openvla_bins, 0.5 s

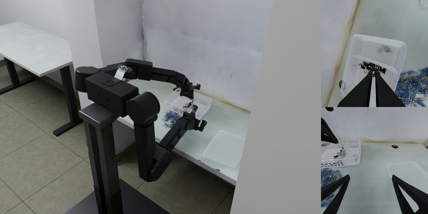R 228 78 1823, 61 -10 79, 76 36 -54, 99. L 208 -62 2021, 49 63 60, -31 77 -56, 7. Camera 1214, 0 -83 -56

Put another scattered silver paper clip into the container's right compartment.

128 128 128 128 128 128 253 155 156 138 134 119 115 15
